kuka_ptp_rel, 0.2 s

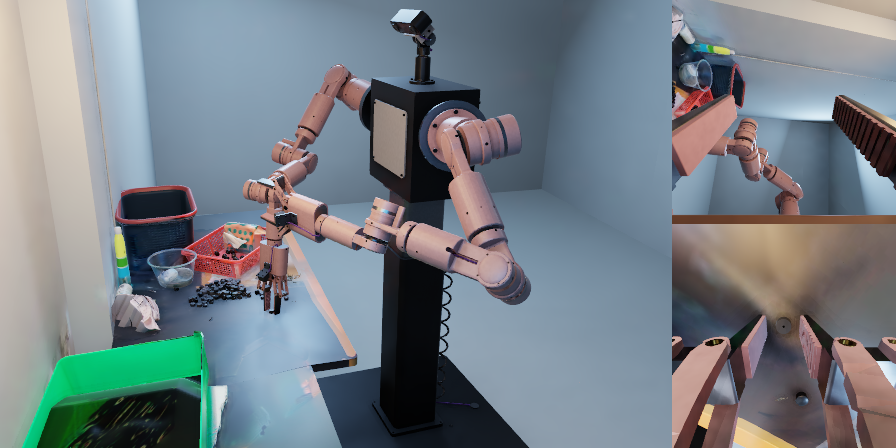R joints -47 108 65 -45 11 79 9, 414 -44 17, 8 5 -100, 57 -82 0, 30. L joints -79 -49 115 -136 -101 0 -33, 472 175 414, 50 -86 8, 8 14 99, 80. Torso joints 160. Base. Camera 732 1532 852, -29 -89 -34, -95 31 0

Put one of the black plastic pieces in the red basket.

R: PTP_REL {A1 0.06, A2 0.08, A3 0.13, A4 0.52, A5 -0.08, A6 -0.40, A7 -0.51}
R: GRIP(30.0)
L: GRIP(81.2)
